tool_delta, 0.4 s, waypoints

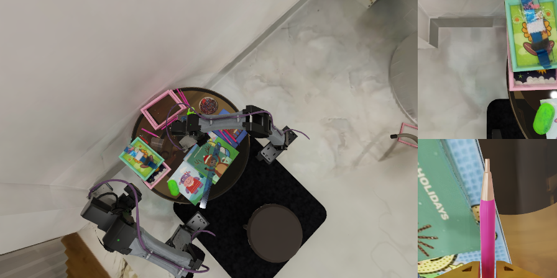R -37 1123 256, 8 100 0, -61 5 79, 5. L -315 865 -22, -34 87 36, 72 -1 70, 93. Camera 1176, 0 98 22, 100 0 0

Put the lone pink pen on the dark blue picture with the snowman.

R406489489497507573495
